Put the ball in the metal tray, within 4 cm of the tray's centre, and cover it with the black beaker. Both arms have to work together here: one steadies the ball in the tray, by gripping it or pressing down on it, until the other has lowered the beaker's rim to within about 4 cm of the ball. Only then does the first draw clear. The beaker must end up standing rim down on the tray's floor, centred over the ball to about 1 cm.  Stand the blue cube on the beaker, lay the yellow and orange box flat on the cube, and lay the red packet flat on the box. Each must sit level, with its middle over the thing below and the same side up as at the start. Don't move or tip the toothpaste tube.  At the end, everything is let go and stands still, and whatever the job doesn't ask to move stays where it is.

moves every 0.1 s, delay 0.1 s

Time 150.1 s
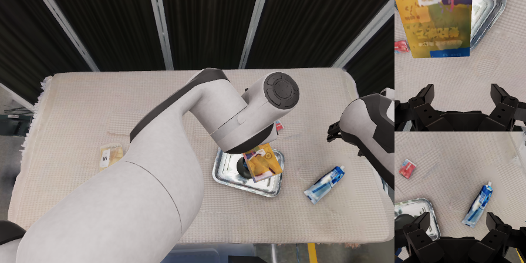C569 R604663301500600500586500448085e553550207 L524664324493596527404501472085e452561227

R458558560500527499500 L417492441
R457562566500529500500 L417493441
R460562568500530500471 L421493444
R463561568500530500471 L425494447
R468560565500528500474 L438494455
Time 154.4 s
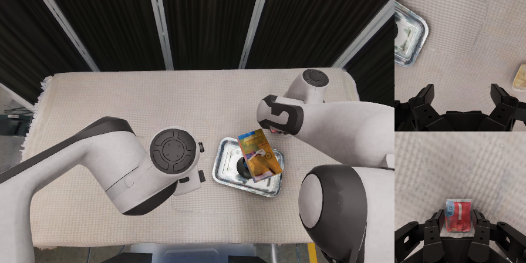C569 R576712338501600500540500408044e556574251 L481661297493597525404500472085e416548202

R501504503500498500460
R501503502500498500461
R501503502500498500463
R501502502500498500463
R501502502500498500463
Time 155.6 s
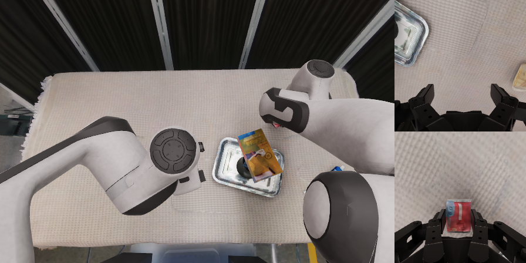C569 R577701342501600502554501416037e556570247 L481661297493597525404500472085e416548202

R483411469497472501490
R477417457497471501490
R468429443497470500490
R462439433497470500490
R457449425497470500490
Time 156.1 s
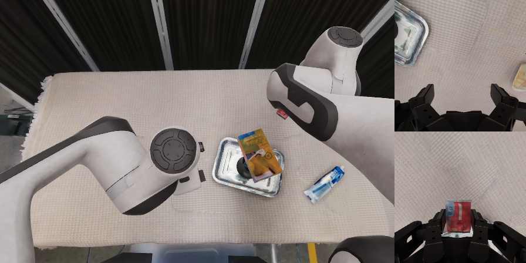C569 R570671336500600502579501439037e552557229 L481661297493597525404500472085e416548202

R454456420498471500490
R453463418498471500490
R452468418498471500490
R454483421498471501490
R456497425499470501490
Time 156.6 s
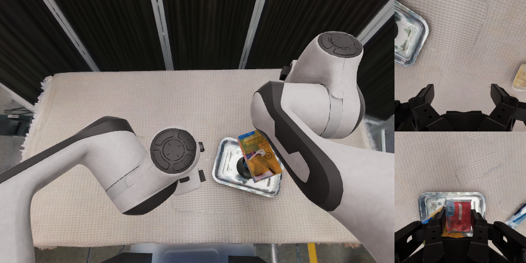C569 R554656315502600501596499473037e544549205 L481661297493597525404500472085e416548202

R468516440499474501490
R479530455499479501490
R490526472500487502490
R496518483500493502490
R498508489500497502490
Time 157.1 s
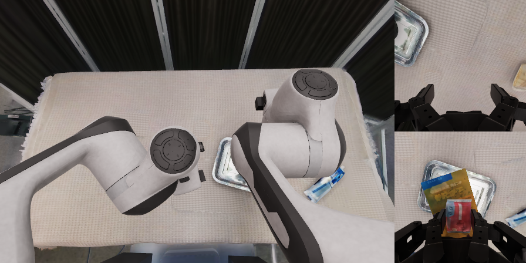C569 R544661300502600500600498501037e541548192 L481661297493597525404500472085e416548202

R497502493
R497500494
R497500494
R498500494
R499500495
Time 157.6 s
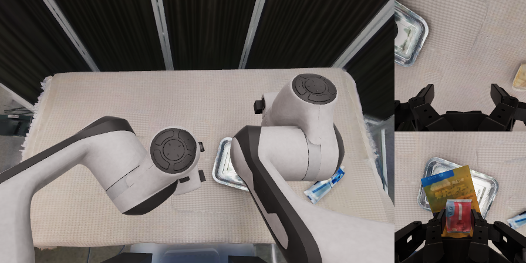C569 R544662299501600500600499502037e541548192 L481661297493597525404500472085e416548202

R500499496
R500499497
hold
hold
hold
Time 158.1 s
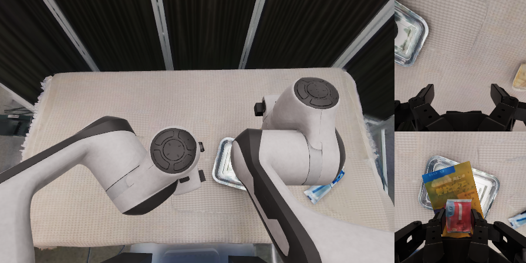C569 R544662298500600500600500502037e541548190 L481661297493597525404500472085e416548202

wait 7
R500505503
R499509505
R499512505
R499513504
R500511502
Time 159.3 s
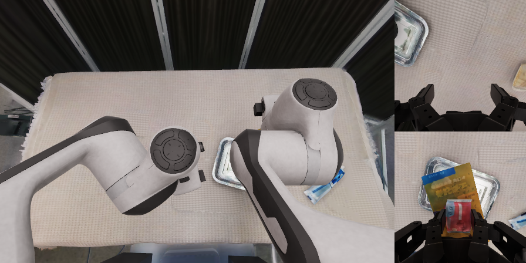C569 R543663298500600501600500503037e541548191 L481661297493597525404500472085e416548202

R500509501
R500506500
R500504499
R500503500500501500525
R500502500500501500525
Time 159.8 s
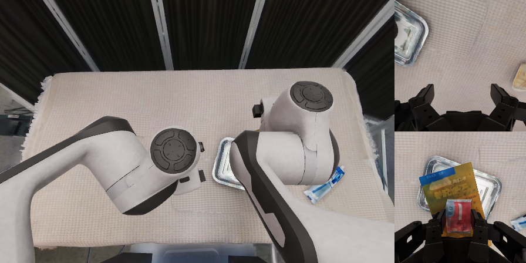C569 R543666298500600500600500503037e541548193 L481661297493597525404500472085e416548202

R500490500500501500525
R500479499500501500519
R500463491500501500510
R500450482
R501449475499500500523
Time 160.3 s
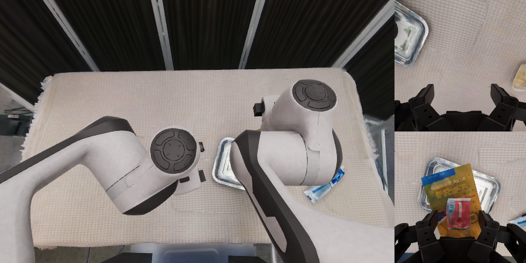C569 R543662298500600501600500502062e541548190 L481661297493597525404500472085e416548202

R501453471499500500523
R501468476498500500523
R501481482498500501516
R501492488498500501507
R501498490
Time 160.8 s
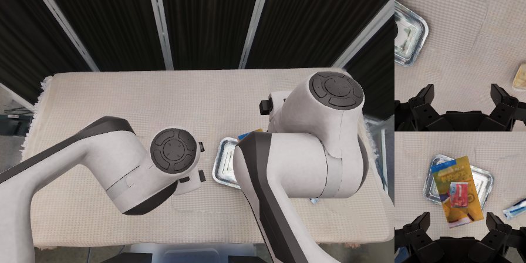C569 R543649293501600503600499502085e539549177 L481661297493597525404500472085e416548202

R501500491497500501500
R501499492497500501500
R500498494
R499497496
R498497498
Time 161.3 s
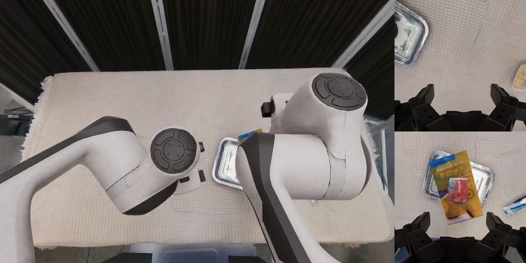C569 R544649291501600500600499502085e539549177 L481661297493597525404500472085e416548202

R498497500
R499498501
hold
hold
hold
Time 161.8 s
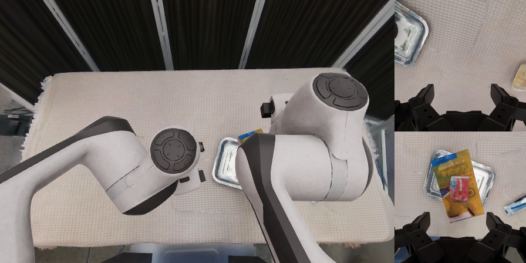C569 R543649290500600500600500502085e540550176 L481661297493597525404500472085e416548202

hold
hold
hold
hold
hold
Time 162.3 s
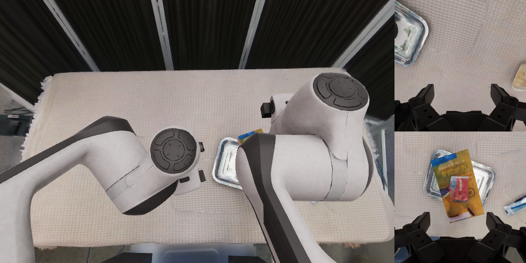C569 R543649290500600500600500502085e540550176 L481661297493597525404500472085e416548202

hold
hold
hold
hold
hold
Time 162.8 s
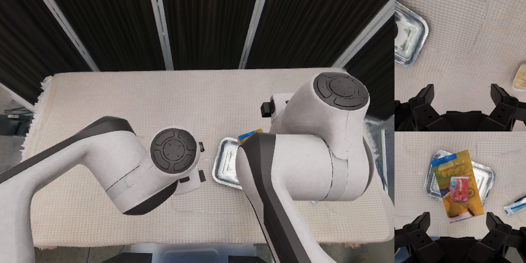C569 R543648290500600500600500502085e540550176 L481661297493597525404500472085e416548202

done
